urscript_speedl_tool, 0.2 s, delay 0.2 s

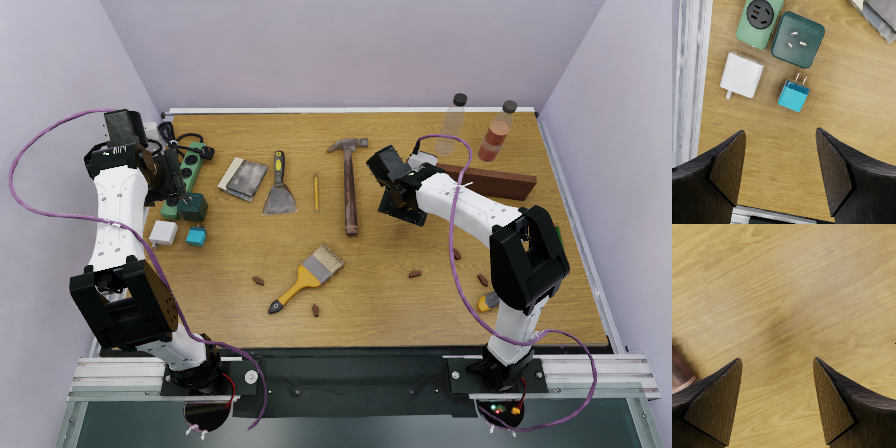R 162 859 528, 23 83 51, 92 -1 -40, 57. L -374 759 508, -16 86 49, 96 2 28, 57. Camera 942, 0 87 50, 100 0 0

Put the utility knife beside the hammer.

speedl(in_tool([-0.030, 0.287, -0.033, -0.36, -0.24, 0.50]), a=5) # right
rq_move(76) # right
speedl(in_tool([0.001, 0.000, -0.001, 0.00, 0.00, 0.00]), a=5) # left
rq_move(81) # left
